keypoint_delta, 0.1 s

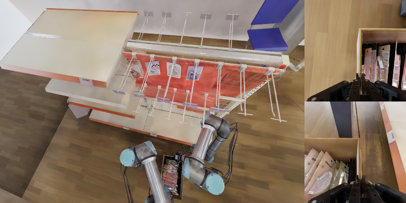R 53 1620 19, -54 84 11, 18 -1 98, 6. L -25 1626 -366, -4 100 3, 15 -2 99, 6. Camera 1763, -11 91 41, 99 12 0

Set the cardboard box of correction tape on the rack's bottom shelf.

R500499500501501505499501495 L500500500499500495501500506
